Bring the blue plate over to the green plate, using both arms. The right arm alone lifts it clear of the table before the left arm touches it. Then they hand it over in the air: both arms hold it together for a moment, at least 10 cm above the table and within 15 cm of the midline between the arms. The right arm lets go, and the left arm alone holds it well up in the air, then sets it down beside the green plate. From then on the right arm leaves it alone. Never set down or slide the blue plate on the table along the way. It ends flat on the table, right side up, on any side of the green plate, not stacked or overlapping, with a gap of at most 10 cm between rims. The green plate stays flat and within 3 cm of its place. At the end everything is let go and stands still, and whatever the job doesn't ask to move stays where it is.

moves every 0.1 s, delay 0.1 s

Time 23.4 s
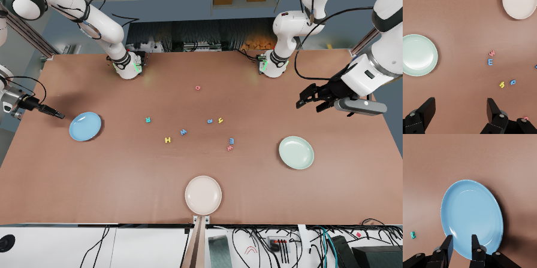C570 R286705351561578485423563513037e328584414 L590625320483598501402483511073e622567436

R455528487504477504505
R467528491504482503505
R476527495505486503500
R486522500504490503500
R493517503504493503500
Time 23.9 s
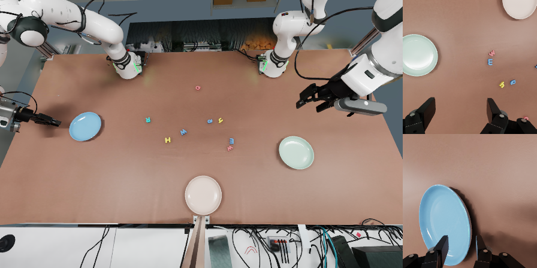C570 R276715345561579497421561498042e319598404 L590625320483598501402483511073e622567436

R495508506504495502500
R495502507504497503500
R493499508504497503500
R493498508504497503500
R494499509504497503500
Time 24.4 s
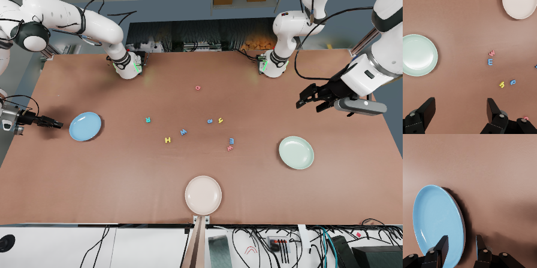C570 R276718344562579498421562497042e318601403 L590625320483598501402483511073e622567436

R494499509504497503500
R496499507503498502500
R498499504
R500499502
R500499501
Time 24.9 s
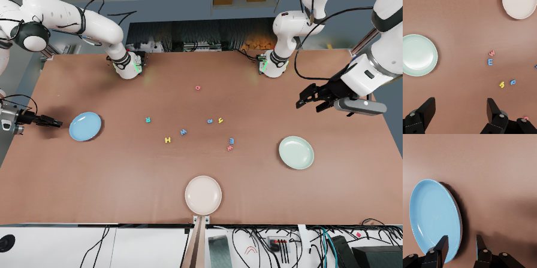C570 R275718347560580502420560496042e318601403 L590625320483598501402483511073e622567436

R501499500
hold
hold
hold
hold
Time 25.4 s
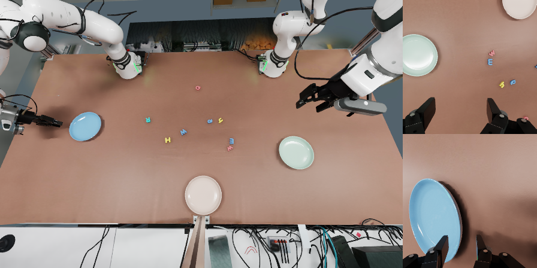C570 R275718347560580502420560497042e318601403 L590625320483598501402483511073e622567436

R506502500
R511506501
R517511502500501500500
R522516504
R523521503499502501500
R523523502499502501500
